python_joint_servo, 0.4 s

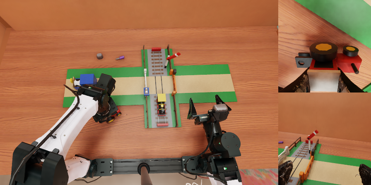R joints 7 2 0 -2 1 -2, 245 -226 183, 99 9 -5, 9 -99 5, 96. L joints -19 86 54 -59 0 -49, 222 174 71, -2 0 -100, 51 -86 -1, 37. Camera 61 35 795, 34 -1 -94, -3 -100 0
right.servo_j([0.115, 0.027, 0.006, -0.030, 0.011, -0.043])
right.gripper.move(0.096)
left.servo_j([-0.331, 1.500, 0.941, -1.036, -0.001, -0.861])
left.gripper.move(0.037)

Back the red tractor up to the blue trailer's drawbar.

left.servo_j([-0.322, 1.727, 1.241, -1.085, 0.000, -0.672])
left.gripper.move(0.026)
